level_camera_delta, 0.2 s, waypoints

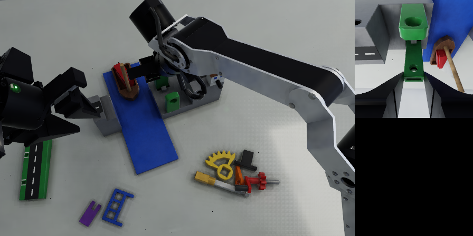R -36 520 369, -21 85 48, -93 -3 -37, 32. L -147 395 178, 48 86 18, -81 51 -30, 45. Camera 636, 0 91 42, 100 0 0

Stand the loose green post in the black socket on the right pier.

R500512496502502497468 L501500499500501500501
